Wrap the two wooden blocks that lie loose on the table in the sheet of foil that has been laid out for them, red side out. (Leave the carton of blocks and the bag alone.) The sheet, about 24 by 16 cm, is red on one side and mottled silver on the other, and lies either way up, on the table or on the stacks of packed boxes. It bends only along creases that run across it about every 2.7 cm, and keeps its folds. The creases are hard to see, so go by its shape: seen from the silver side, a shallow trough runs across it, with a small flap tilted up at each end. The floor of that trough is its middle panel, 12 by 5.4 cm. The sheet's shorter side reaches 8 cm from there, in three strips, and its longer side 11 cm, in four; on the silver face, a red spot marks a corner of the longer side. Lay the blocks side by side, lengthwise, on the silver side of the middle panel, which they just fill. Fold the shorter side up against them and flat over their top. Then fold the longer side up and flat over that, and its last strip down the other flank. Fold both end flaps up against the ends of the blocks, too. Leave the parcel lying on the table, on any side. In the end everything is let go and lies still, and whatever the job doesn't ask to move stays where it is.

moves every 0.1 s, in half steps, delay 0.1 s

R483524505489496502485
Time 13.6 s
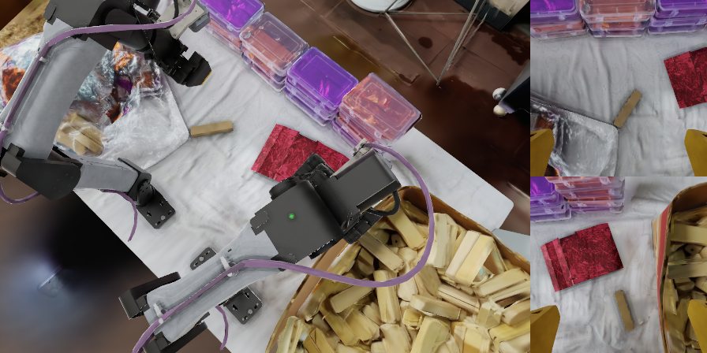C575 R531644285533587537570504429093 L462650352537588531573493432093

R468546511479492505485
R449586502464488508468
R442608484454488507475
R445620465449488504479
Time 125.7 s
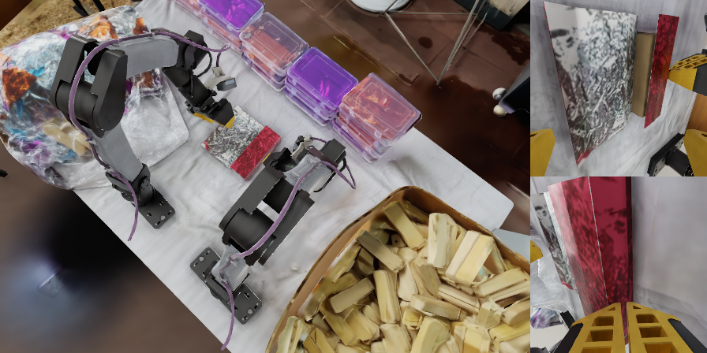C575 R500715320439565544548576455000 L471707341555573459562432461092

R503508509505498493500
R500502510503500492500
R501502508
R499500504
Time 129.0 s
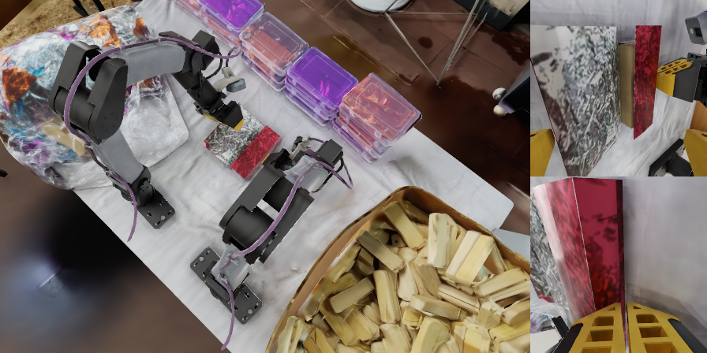C575 R500717321441567545550575456000 L478704339555574462560433456092

L526452466489500504500
L531456462491500503500
L533464463493500503493
L534472467494498501493
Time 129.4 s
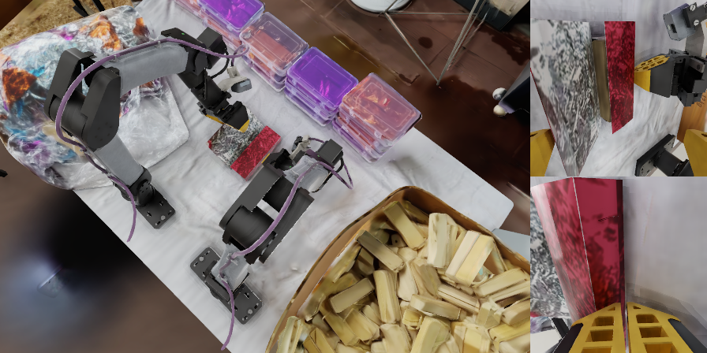C575 R500717321441567545550575456000 L482697334554574459560433457090

L535480469494498501488
L539486472496498501492
L548492469498498500489
L554498468500498498492
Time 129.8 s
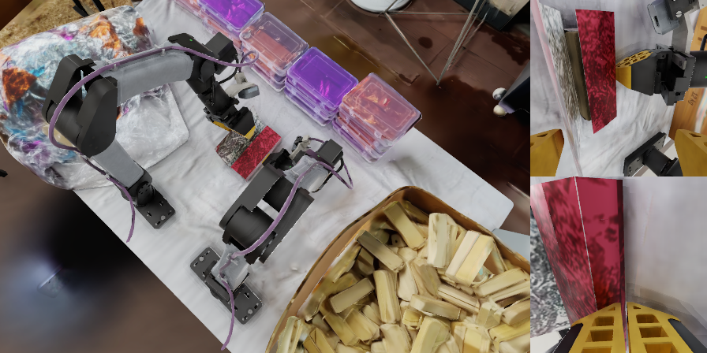C575 R500717321441567545550575456000 L486696329552574457561433458077

L551506472503496496488
L542516477500496498492
R509496493 L535524482500496498489
R519492485 L533528485500496498492
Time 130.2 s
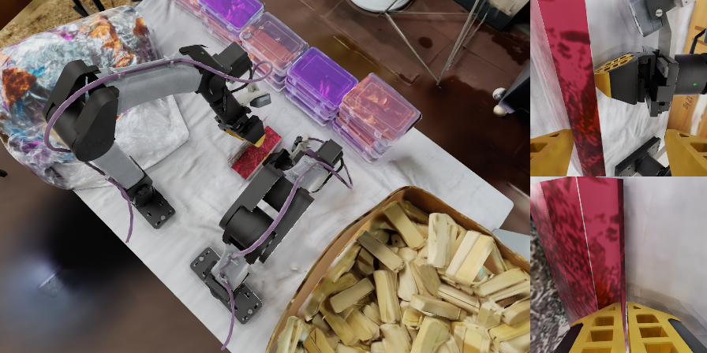C575 R500717321441567545550575456000 L493696324553573457561432458062

R537486472 L531534485500498500495
R555480460 L531536485
R570466459494502489514 L528542488
R567458460487500478506 L524550490
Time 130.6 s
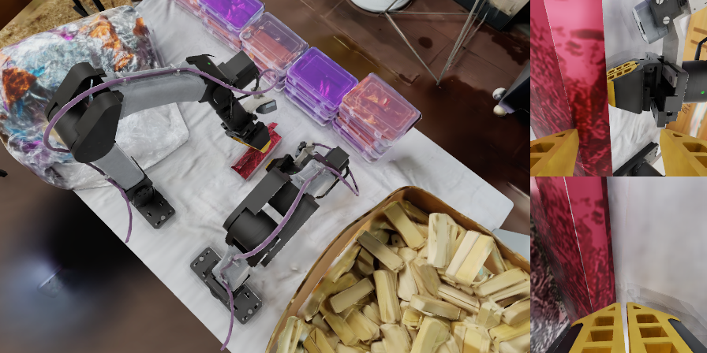C575 R505715315441567545550574455003 L497698320554573458560431459056

R555446462479500470518 L520558491
R549436461473502465512 L519560493
R544438469471504467522 L515560496
R537446472470506471513 L512558500
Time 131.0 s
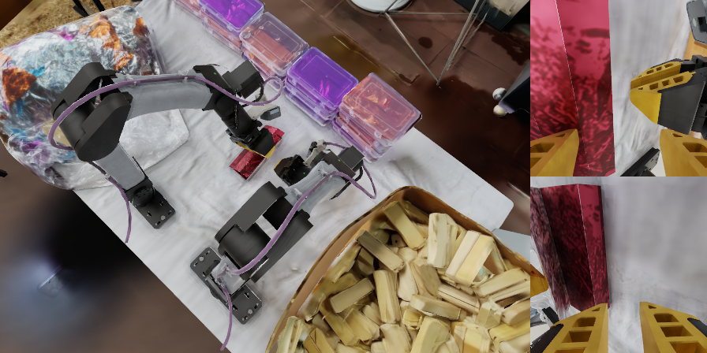C575 R510707312450577540560564452022 L499702319554572457560431459056

R526470480475508482507 L508554501
R517488485481508491500 L506550501
R511498492487506496500 L504544501
R512498498490504496500 L502540500
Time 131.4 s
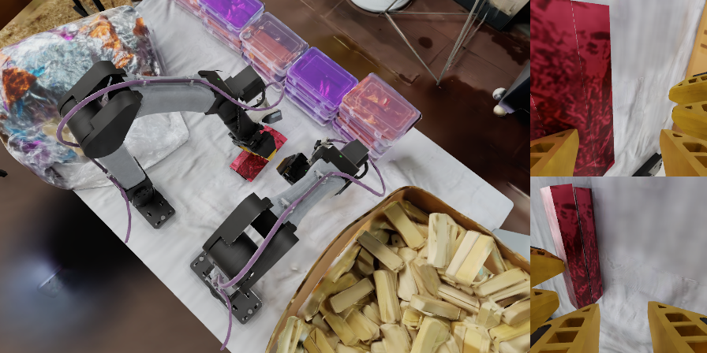C575 R513702309458584534565554446032 L500707319555572457560431460056

R512496504495504495500 L502534500
R513496506497504495500 L500532500
R511496506 L500530498
R509498506 L498530498
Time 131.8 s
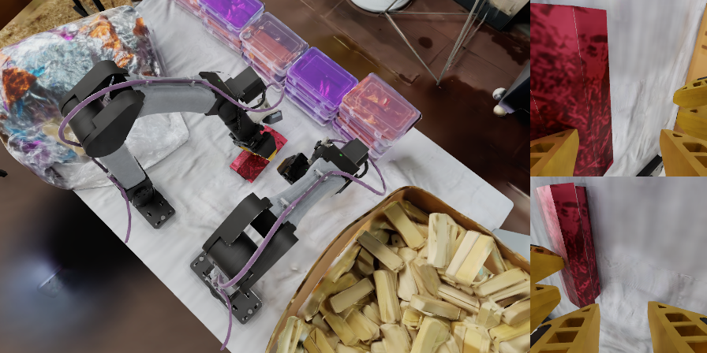C575 R513702309459586532565552444032 L501707319555572458559430460056

R504500503 L498530498
R502502500 L498526498
L498490500
L498454502
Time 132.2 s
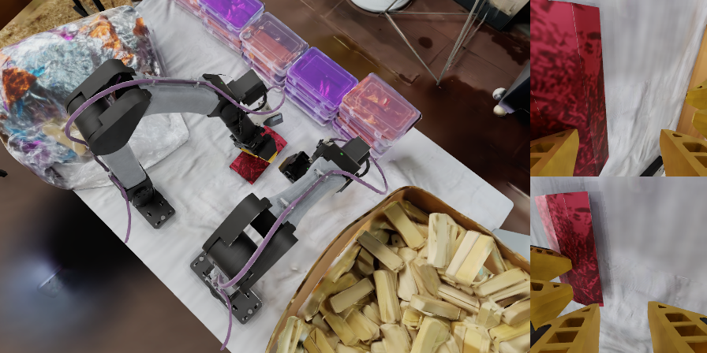C575 R514701309461586532565551443032 L501710318554572457560431460056

L498434502
L499414504
R484506514 L473404530506500499500
R467508527 L441406553506500499500
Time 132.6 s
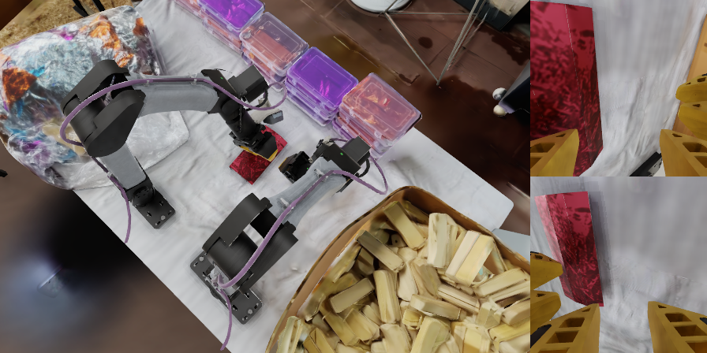C575 R514701309461586532565551443032 L501705319553573457562432460056

R448512544 L402414575513500510508
R439516553 L380418586517502517508
R443520549 L376422575521508522509
R448518544502508500500 L375424567522512524500
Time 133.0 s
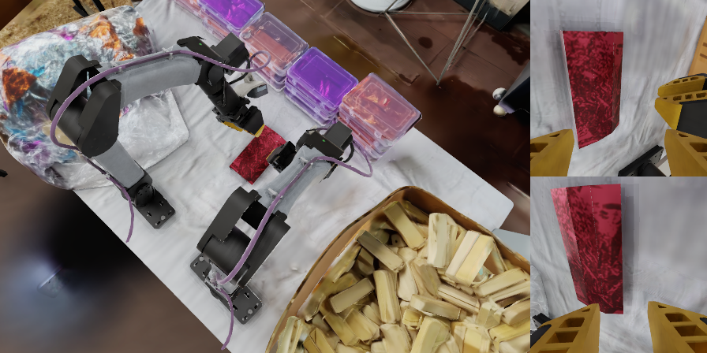C575 R505702316459586529566550445032 L489695333551578464567437460064

R465512539504510499500 L389436548518514523505
R472510532504508499500 L401444536514514523500
R487508520504508499500 L431458513510514516500
R494508509504506499500 L454470496504512511500
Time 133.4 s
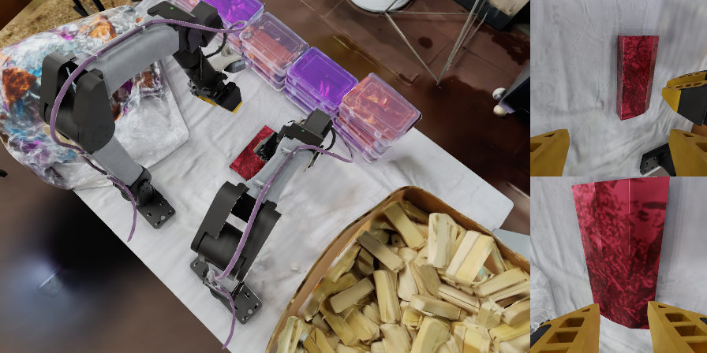C575 R498704322459586529565550444032 L476688344543586472572448453070

R500508502 L471478489501510506500
R500508500 L481478491499506504500
R500506500 L485478491
R500506500 L489478494
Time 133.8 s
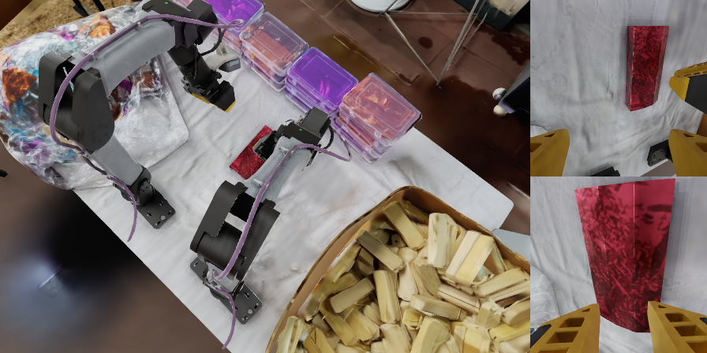C575 R498704322459586530564550442032 L472688344539587471572451451070

L491480494
L492484497
R502496502 L494488497
R502494502 L496492499
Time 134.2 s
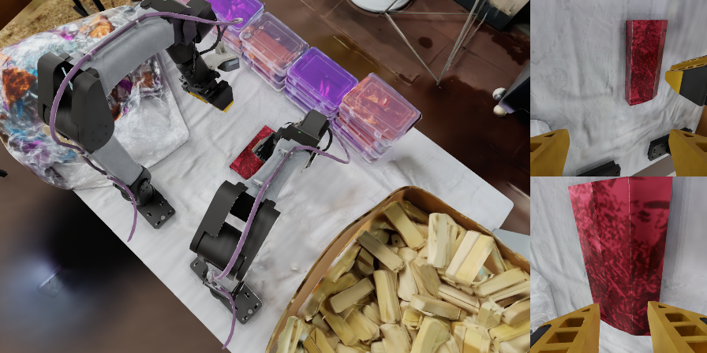C575 R498705322460586530564550442032 L471686344538587469572451450070

L500492500
L502496502
hold
hold
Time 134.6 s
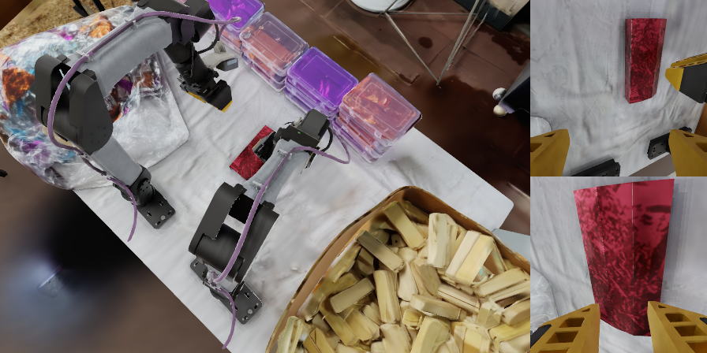C575 R498704322460586532564551443032 L471685343538587470572451450070

hold
R499508504500496500500
R499518508500494500500
R499516508
R499516508
R497530506498494502500
R497542504498494502500
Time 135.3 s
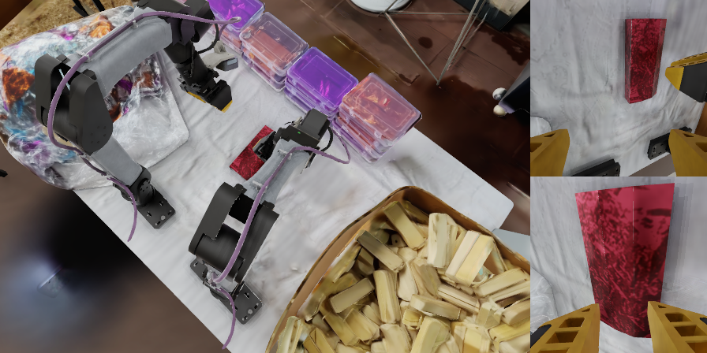C575 R498704323461586532565551443032 L471685343538587470572451450070

R495554503496494501500
R494564499495494503500
R494566499495494503500
R496564501498496502500
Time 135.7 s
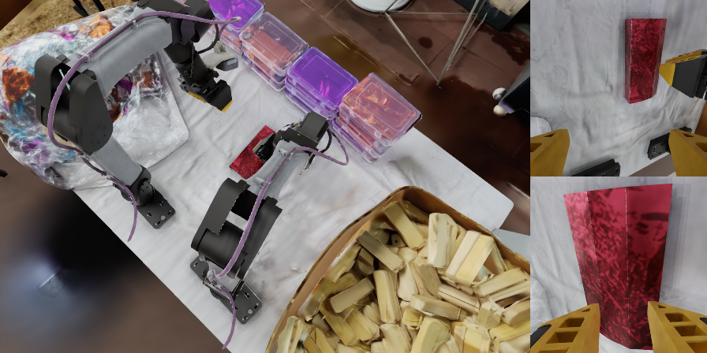C575 R498709323461586532565551443032 L471685343538587470572451450070

R497550504
R497536504
R497530504498494502500
R496528501496496501500
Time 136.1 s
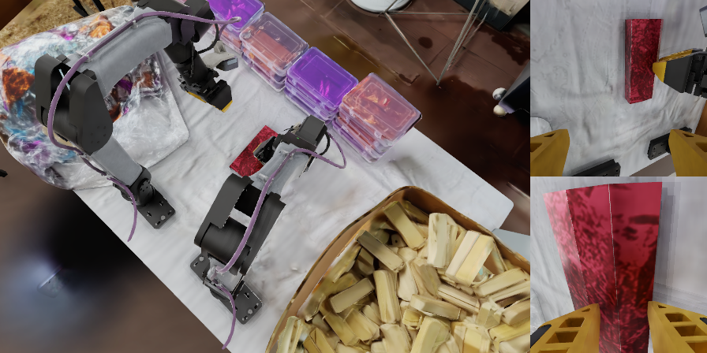C575 R498712323461586533565551444032 L471685343538587470571451450070

R494528499495496503500
R494528499495496503500
R494524497495496503500
R494520497496496501500
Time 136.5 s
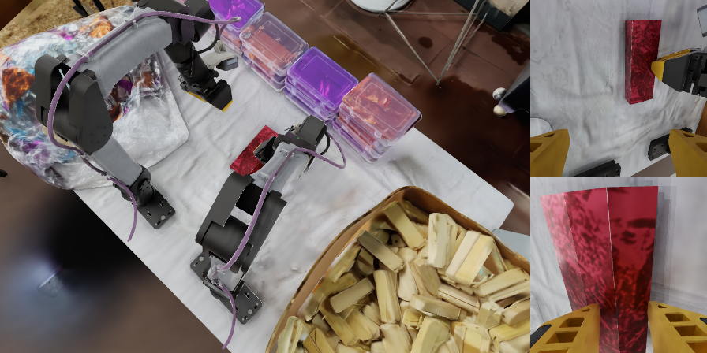C575 R499713323461586533565551444032 L471685344538587470571451449070

R492518499496496501494
R492516501496496501494
R490514500496496501490
R490514500494496501493
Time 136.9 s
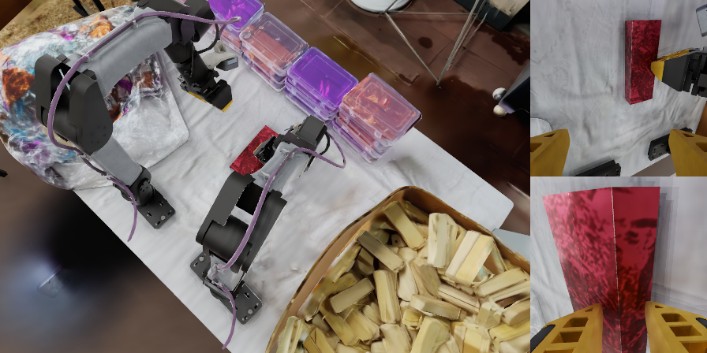C575 R498713324460585533565552445026 L471685344538587470571451449070

R489514502494496499490
R489514502492498499492
R490514500492498499494
R492514501492498499500
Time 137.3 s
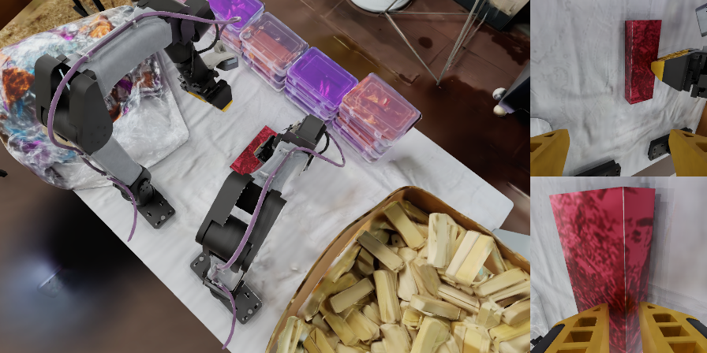C575 R497713324459585534565553446017 L471685344538587470571451449070

R497518495492500499507
R501520492492500499507
R504522490492500499514
R506520487492500499510
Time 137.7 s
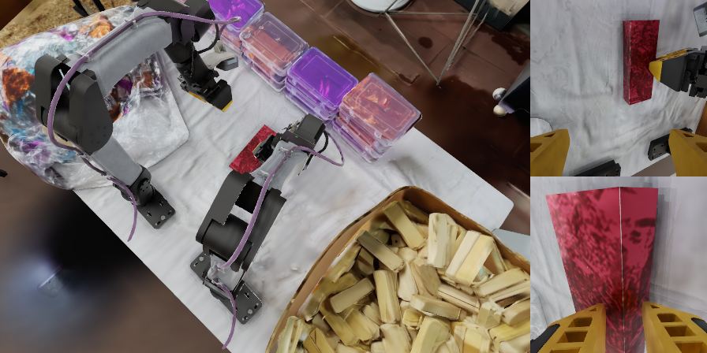C575 R497713325459585533565553446025 L471685344538587470571452450070

R508492487492500499509
R509462485494500499500
R510434487494500499506
R512406490
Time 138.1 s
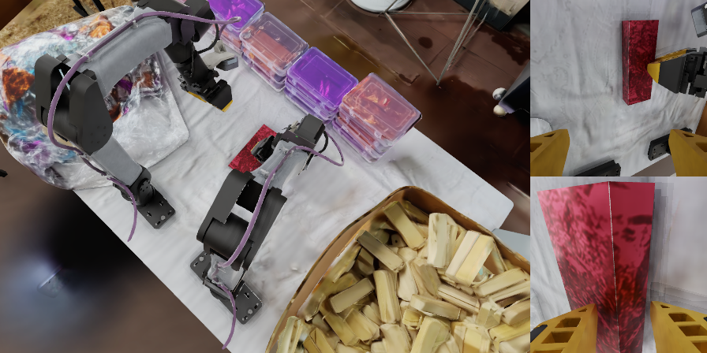C575 R497713324458585531565552445036 L471685344538587470571452450070

R520368489499500496526
R525342482501500496524
R532342469501502496529
R534358455498502498517
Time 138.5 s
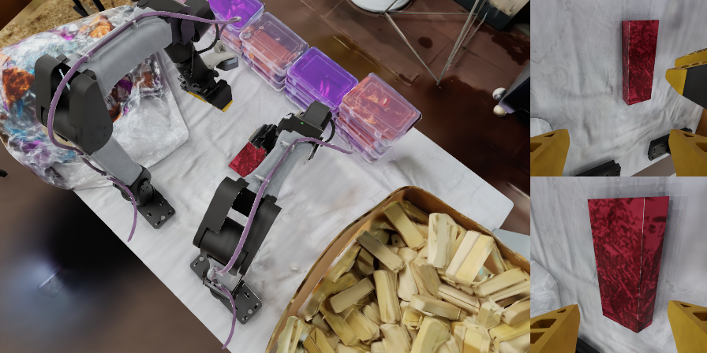C575 R499699325458586531566552446066 L471685344538587470571452450070

R518406452496502499509
R505440458494500501500
R497460469
R502462478
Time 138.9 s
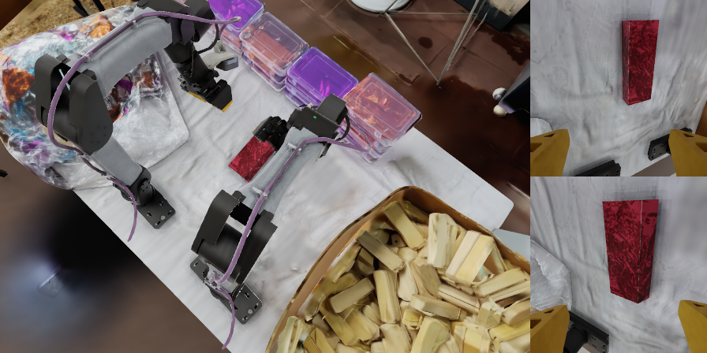C575 R502689322458586530566551445079 L471685344538587470571452450070

R507462485
R508462489503502494500
R508464491505502495500
R505474493
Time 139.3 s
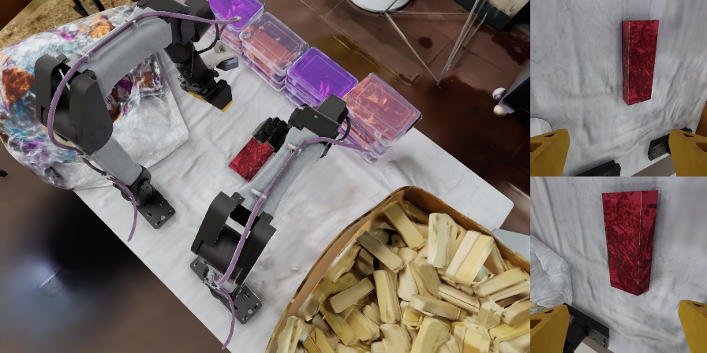C575 R502686321458586529566551445079 L471685344538587470571452450070

R503488494
hold
R502504500
R502504502
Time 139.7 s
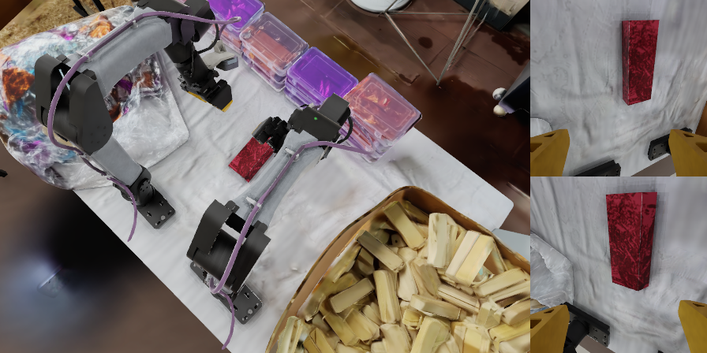C575 R503684320459586530566551445079 L471685344538587470571452450070

R502504502
R502504502
R502504502
R502504502
R502504502
R502504502
R502504502
R486526514486500484506
R472550524475500467506
R462578532463500453509
R458598534454502446507
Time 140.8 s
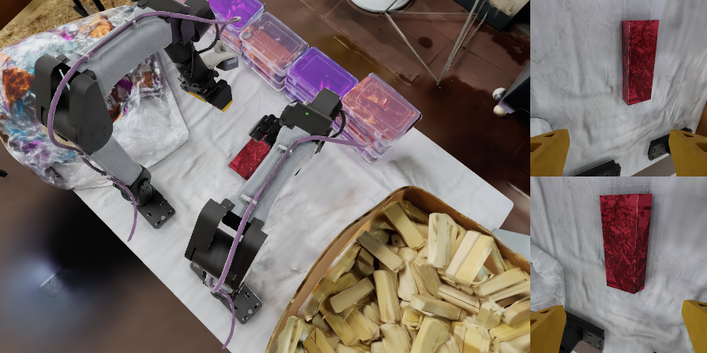C575 R500686322467591525572541445085 L471685344538587470571452450070

R474620522452510445500
R488630514456514446500
R499626508470514459500
R503622505484514473500
